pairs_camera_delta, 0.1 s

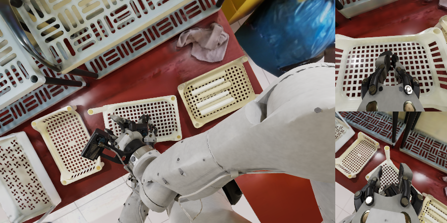R -171 37 523, -68 -53 51, 55 -82 -12, 46. L -89 25 702, -8 -89 45, 100 -9 0, 0. Camera 733, 0 10 -100

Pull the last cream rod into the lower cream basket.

R: position x=-32 y=-6 z=+14 rotation rx=+0.6 ry=-2.9 rz=+1.7 grip=+1 | L: position x=-2 y=+4 z=+9 rotation rx=-1.5 ry=+0.1 rz=-0.1
